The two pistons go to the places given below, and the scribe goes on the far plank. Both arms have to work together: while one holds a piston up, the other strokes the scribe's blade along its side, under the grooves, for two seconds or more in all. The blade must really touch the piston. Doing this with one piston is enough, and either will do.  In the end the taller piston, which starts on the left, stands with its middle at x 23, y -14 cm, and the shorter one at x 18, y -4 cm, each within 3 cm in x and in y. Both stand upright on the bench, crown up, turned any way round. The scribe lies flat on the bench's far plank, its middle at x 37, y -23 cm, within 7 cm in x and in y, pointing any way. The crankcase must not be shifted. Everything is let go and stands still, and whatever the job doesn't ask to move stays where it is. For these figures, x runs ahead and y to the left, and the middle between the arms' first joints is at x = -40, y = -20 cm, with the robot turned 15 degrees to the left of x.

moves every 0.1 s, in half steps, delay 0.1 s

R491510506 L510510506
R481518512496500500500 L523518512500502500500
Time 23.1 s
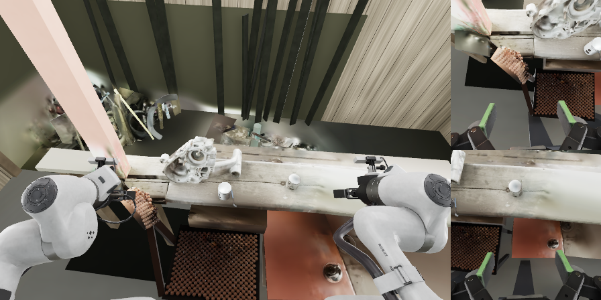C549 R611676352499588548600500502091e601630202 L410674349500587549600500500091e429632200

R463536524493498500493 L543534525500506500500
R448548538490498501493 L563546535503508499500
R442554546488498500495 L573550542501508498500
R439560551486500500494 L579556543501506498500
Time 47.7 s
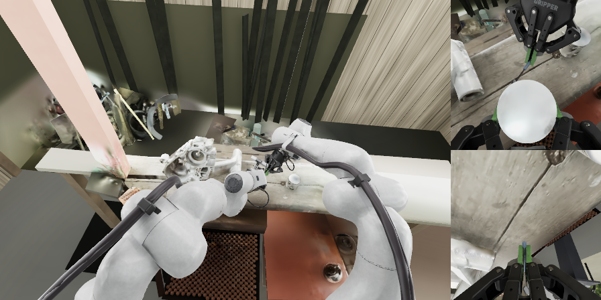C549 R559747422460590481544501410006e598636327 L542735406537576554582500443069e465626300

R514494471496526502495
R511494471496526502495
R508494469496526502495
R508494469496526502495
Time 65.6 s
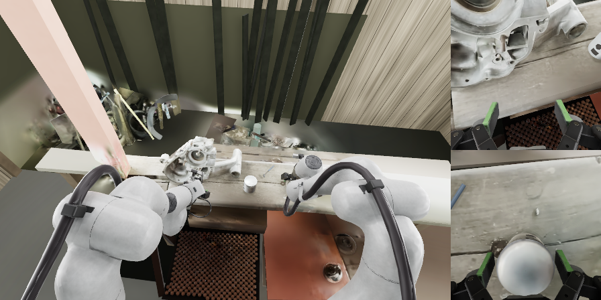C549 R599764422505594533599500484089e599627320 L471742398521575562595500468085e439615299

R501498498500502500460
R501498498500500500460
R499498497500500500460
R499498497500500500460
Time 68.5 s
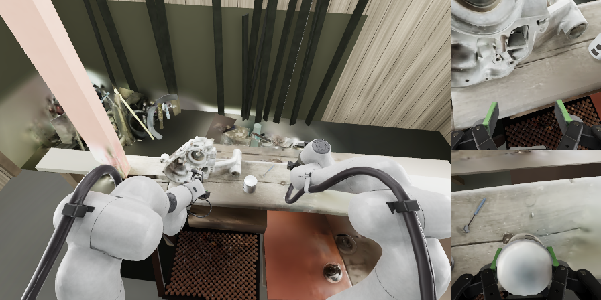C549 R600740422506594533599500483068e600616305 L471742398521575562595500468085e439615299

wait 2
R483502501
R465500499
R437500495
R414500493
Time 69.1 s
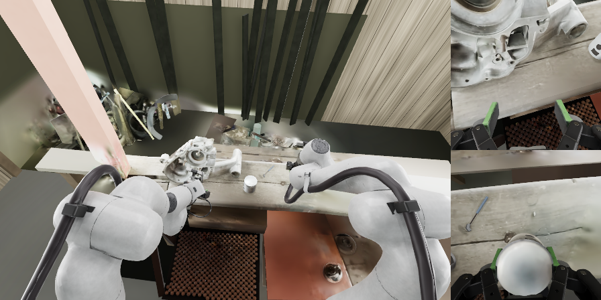C549 R597739422506594533599500484068e600616305 L471742398521575562595500468085e439615299

R404498491
R403496493
R407496493
R411494495
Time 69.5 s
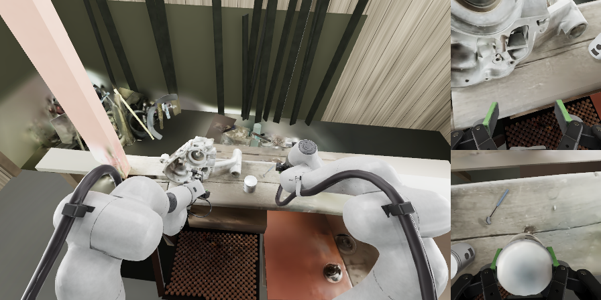C549 R582740420504595532599501485068e596616304 L471742398521575562595500468085e439615299

R439496499502504497490
R441496500502504497490
R436496500502506497490
R423498501502506497490
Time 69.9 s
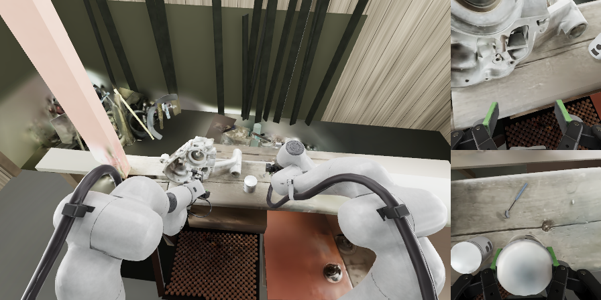C549 R570739418504595532599501486068e592616304 L471742398521575562595500468085e439615299

R438498504504506498490
R434500503504504498490
R430504505502504497490
R420506503503504495490
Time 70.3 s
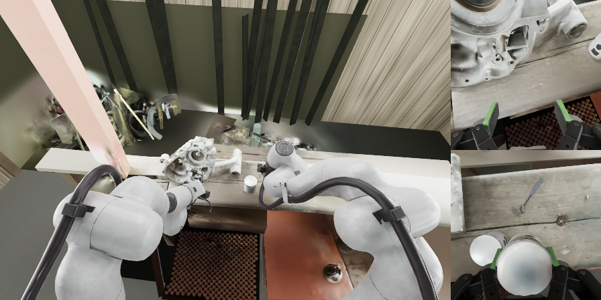C549 R559738417503595532599501486068e589616303 L471742398521575562595500468085e439615299

R435508509502504497490
R428510509502506497490
R425512509502506497490
R414512512504506498490
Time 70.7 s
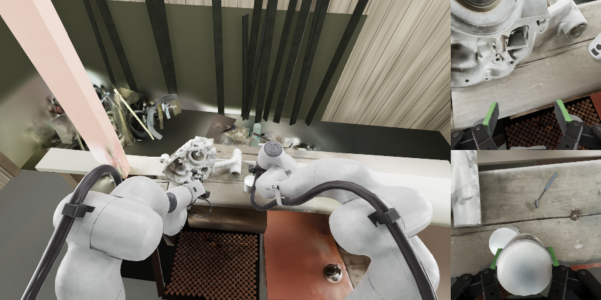C549 R549737415504595532599501485068e586616303 L471742398521575562595500468085e439615299

R430512513504504498490
R426512512504504498490
R421512512503504495490
R411512510503504495490
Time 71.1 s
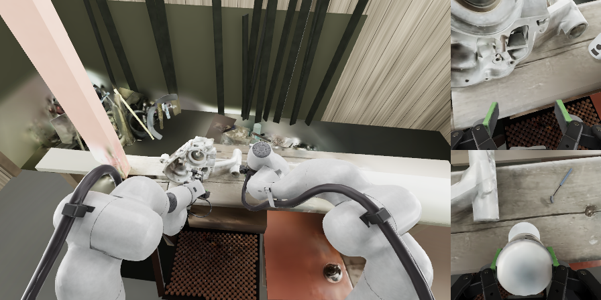C549 R538737414504595532599501485068e582618304 L471742398521575562595500468085e439615299

R427512510504504498490
R423514513504504498490
R421514512504504498490
R414514512504506498490
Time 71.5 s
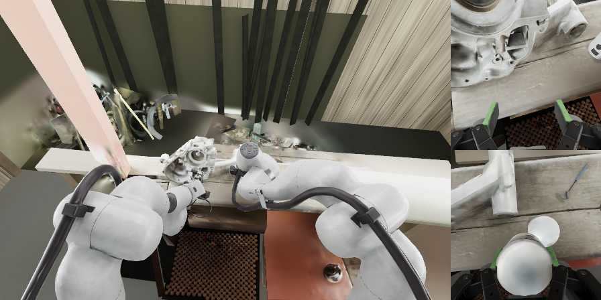C549 R527736413504595532599501486068e578619305 L471742398521575562595500468085e439615299

R413522511504504498490
R419530512505504496490
R441550515505504496490
R460568518505506496490
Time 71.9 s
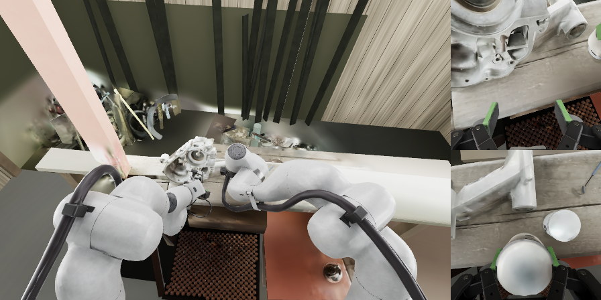C549 R515737411503595532599501486068e574622306 L471742398521575562595500468085e439615299

R478590519505506496490
R488604523504504498490
R489596524506504499490
R488594526507502500490
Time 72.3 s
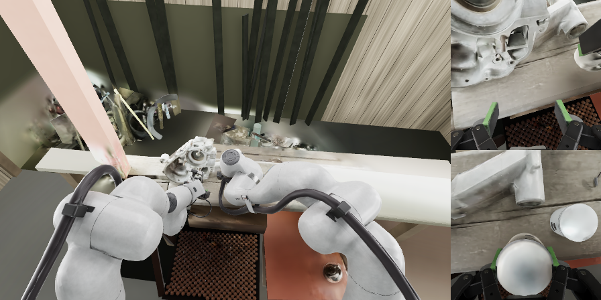C549 R513748411505595530599499485068e570627310 L471742398521575562595500468085e439615299

R487590525509502501490
R486574522509502501490
R487562520509502501490
R487544520508502498490
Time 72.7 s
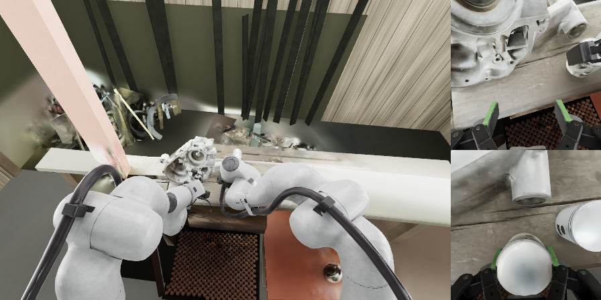C549 R513759411505595530599500484068e568632315 L471742398521575562595500468085e439615299

R488532519508502498490
R488524519510502499490
R489520517509502501490
R489518517509502501490
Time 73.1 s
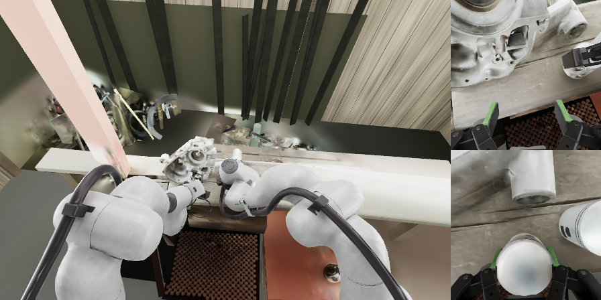C549 R512762412506595530599499484068e566634316 L471742398521575562595500468085e439615299

R492518516507502500490
R492516516507502500518
R492516516507500500518
R493516515507500500518
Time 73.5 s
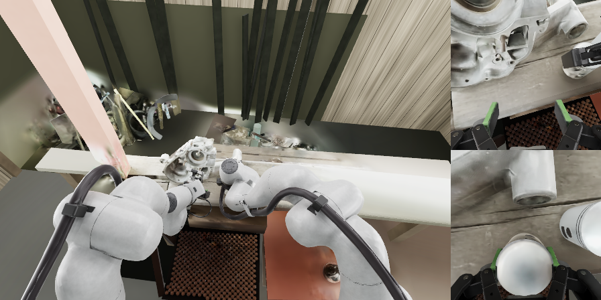C549 R512762412505595531599500484071e566635316 L471742398521575562595500468085e439615299

R492518512506502499511
R495518504
R496516502
R497508501
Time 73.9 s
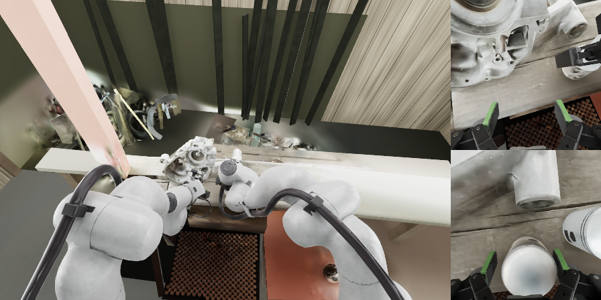C549 R511764413506594533599500483085e565636316 L471742398521575562595500468085e439615299

hold
R503496499
R503494499
R504496498
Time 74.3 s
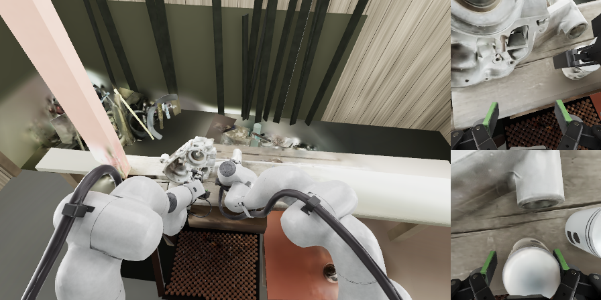C549 R511765414506594533599500483085e564637317 L471742398521575562595500468085e439615299

R502496497
R501482491
R501468487
R498434473
R498404458
R500380443
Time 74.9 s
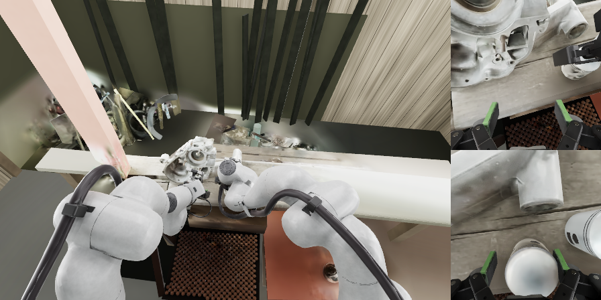C549 R510761415505594535599501483085e565635315 L471742398521575562595500468085e439615299

R502368430
R506388431
R511414434494500498500
R514452445491500499500
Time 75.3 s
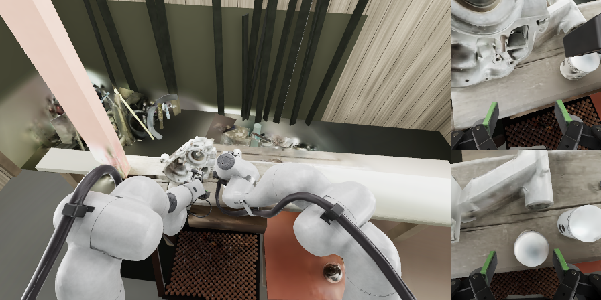C549 R508744411505593537599501483085e568627309 L471742398521575562595500468085e439615299

R516482456491500499500
R514498464491500499500
R510504469491498499500
R508502472491498499500
